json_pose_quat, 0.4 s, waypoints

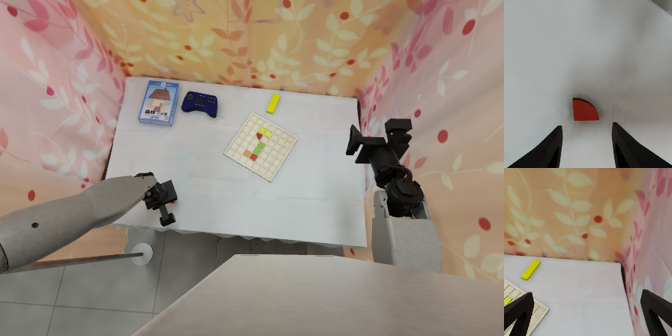R 442 -248 351, 92 -1 -38, -1 -100 0, 89. L 306 365 38, 0 1 -100, -41 91 1, 40. Base. Head 0 74. Camera 159 59 942, 28 0 -96, 1 -100 0
{"right": {"position": [0.442, -0.248, 0.351], "rotation": [0.002, 0.831, -0.002, 0.556], "gripper": 0.089}, "left": {"position": [0.306, 0.365, 0.038], "rotation": [0.002, -0.208, 0.978, 0.006], "gripper": 0.040}, "base": [0.000, 0.000, 0.000], "head": [0.000, 1.287]}

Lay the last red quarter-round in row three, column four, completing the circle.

{"left": {"position": [0.307, 0.364, 0.029], "rotation": [-0.003, -0.209, 0.978, 0.004], "gripper": 0.042}, "base": [0.000, 0.000, 0.001], "head": [0.000, 1.285]}
